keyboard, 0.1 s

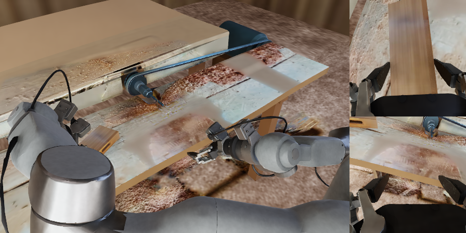R 74 647 672, -55 54 64, 68 -16 72, 100. L -287 655 632, 5 87 49, 87 20 -44, 83. Camera 698, 0 62 78, 100 0 0

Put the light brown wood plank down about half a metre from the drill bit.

L> a23 f2 s15 q2 x41
